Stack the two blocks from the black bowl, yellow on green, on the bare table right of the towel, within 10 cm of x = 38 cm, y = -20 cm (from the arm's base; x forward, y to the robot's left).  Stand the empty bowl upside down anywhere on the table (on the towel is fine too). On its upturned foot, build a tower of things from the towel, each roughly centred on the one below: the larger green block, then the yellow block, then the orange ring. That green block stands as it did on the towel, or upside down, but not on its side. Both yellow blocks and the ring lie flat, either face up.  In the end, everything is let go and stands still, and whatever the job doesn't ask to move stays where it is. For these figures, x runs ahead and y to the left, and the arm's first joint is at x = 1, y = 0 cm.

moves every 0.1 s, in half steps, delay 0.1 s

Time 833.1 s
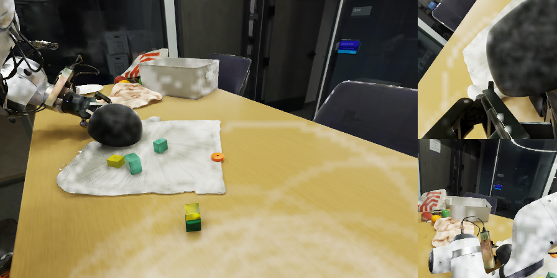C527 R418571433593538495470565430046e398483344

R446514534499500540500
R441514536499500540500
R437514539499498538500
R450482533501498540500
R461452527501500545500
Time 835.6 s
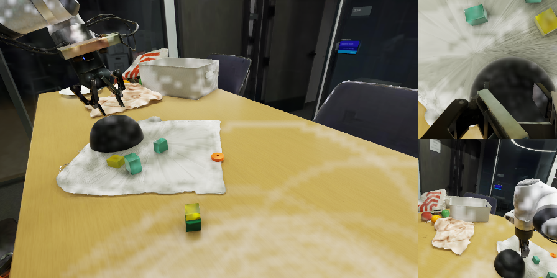C527 R432555401529596495427518434054e420436299

R538498422507498515500
R545496420508498513500
R546498417509500516500
R552500408508500520500
R545500427508500513500
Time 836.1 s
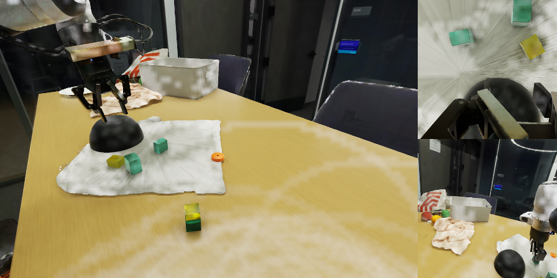C527 R439556388516599495425509434054e414432288

R547500426509500512500
R546502423510500514500
R544506422509502516500
R545514427510502514500
R539520437511502512500
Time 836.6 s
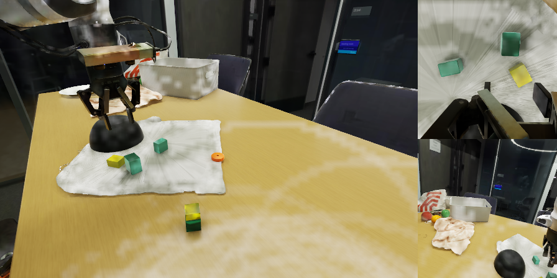C527 R448556375505600495424501434054e410430281

R529526449509500510500
R520524460509500505500
R514524471509502503500
R511522481508502501500
R510522484508502501500
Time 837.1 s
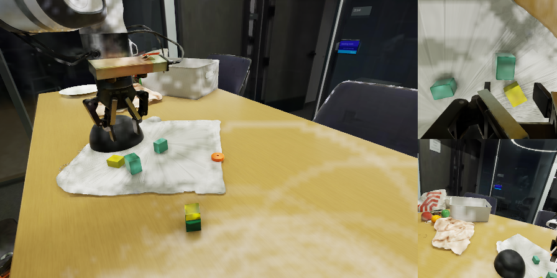C527 R450560370501600496425498434054e410430279

R508522488508502501500
R508524488508502503500
R507526492508502503500
R508528494508502503500
R508524496508502501500
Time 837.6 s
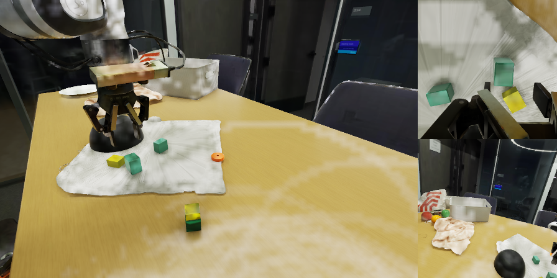C527 R451563368500600497425498434054e411430279

R508520496506502500500
R506514496506502500500
R508512496506502500500
R508510496506502500500
R508510496506502500500
R508510496506502500500
R508510496506502500500
R508510496506502500500
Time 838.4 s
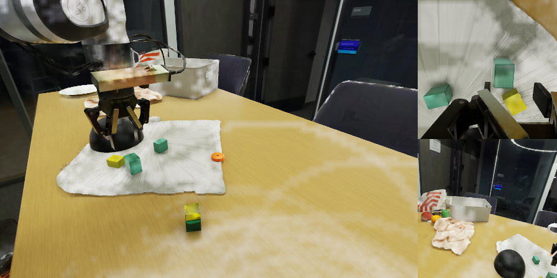C527 R451564368500600497424498434054e412430280

R506508496506502500500
R503506497
hold
hold
hold
